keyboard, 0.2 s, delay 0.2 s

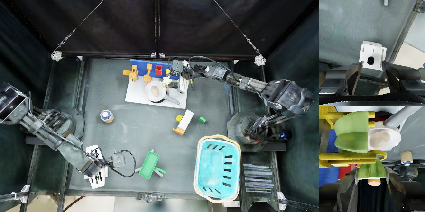R 46 893 410, -76 64 11, -15 -1 -99, 43. L -246 866 5, -7 100 -3, 26 -1 -96, 38. Camera 1043, 1 95 30, 100 -1 0

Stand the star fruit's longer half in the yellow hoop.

R> r1 w1 x43 L> f3 x1
